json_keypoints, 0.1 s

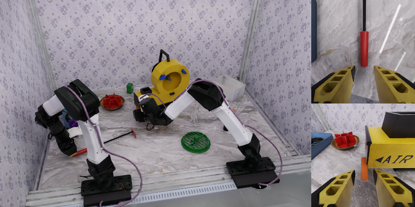R 418 119 58, 88 27 -38, 30 -95 1, 37. L 204 452 39, 7 -24 -97, -95 -32 1, 38. Camera -735 226 941, 80 -13 -58, -16 -99 0
{"right": {"points": [312.2, 86.4, 103.7, 409.5, 146.7, 57.5, 426.7, 91.9, 57.9]}, "left": {"points": [196.3, 481.3, 154.9, 176.8, 443.1, 39.2, 231.9, 461.7, 38.3]}}

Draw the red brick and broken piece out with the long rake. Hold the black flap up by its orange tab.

{"right": {"points": [312.1, 86.4, 103.5, 409.5, 146.7, 57.6, 426.6, 92.0, 57.9]}, "left": {"points": [203.0, 480.2, 134.3, 179.2, 438.3, 20.5, 234.4, 458.0, 16.9]}}
